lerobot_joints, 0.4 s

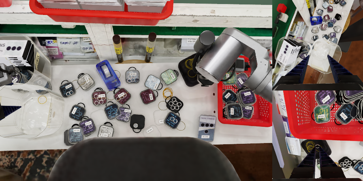R joints -45 -53 51 -99 -50 80 55, 380 -248 40, 14 -15 -98, -99 5 -15, 13. L joints 15 82 22 -127 97 74 130, 271 303 222, 15 -38 -91, -93 -37 0, 67. Camera 148 -20 887, 19 0 -98, -2 -100 0
{"right_j1.pos": -44.9, "right_j2.pos": -52.9, "right_j3.pos": 51.1, "right_j4.pos": -98.8, "right_j5.pos": -49.7, "right_j6.pos": 79.8, "right_j7.pos": 54.7, "right_grip.pos": 13, "left_j1.pos": 15.1, "left_j2.pos": 81.7, "left_j3.pos": 21.8, "left_j4.pos": -127.4, "left_j5.pos": 96.8, "left_j6.pos": 74.3, "left_j7.pos": 130.1, "left_grip.pos": 65}

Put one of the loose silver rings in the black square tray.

{"right_j1.pos": -44.0, "right_j2.pos": -51.1, "right_j3.pos": 52.3, "right_j4.pos": -95.4, "right_j5.pos": -48.3, "right_j6.pos": 77.4, "right_j7.pos": 53.7, "right_grip.pos": 0, "left_j1.pos": 15.1, "left_j2.pos": 81.7, "left_j3.pos": 21.8, "left_j4.pos": -127.4, "left_j5.pos": 96.8, "left_j6.pos": 74.3, "left_j7.pos": 130.1, "left_grip.pos": 64}
